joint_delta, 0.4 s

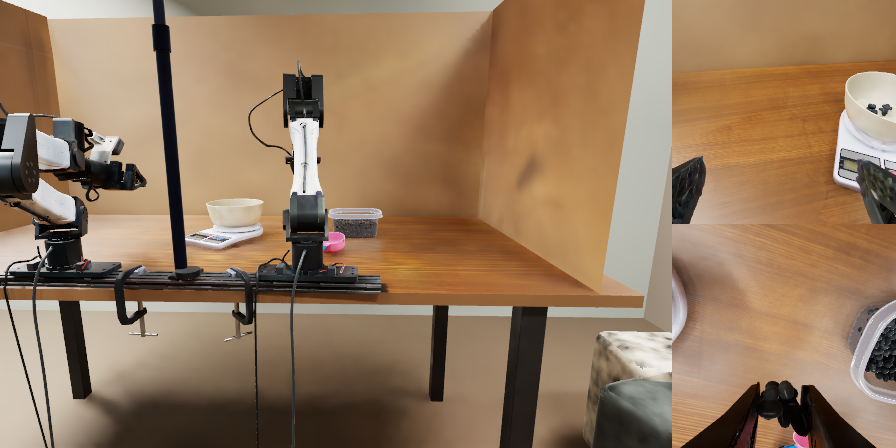R joints 9 128 125 -86 0 -5, 434 -181 154, 3 1 -100, 24 -97 0, 21. L joints 19 23 12 -7 29 8, 255 255 185, 95 -17 -27, -18 -98 0, 96. Camera -767 -351 290, 98 6 -20, 6 -100 0

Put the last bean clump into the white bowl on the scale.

R586496516506504576499 L500500500500500500501
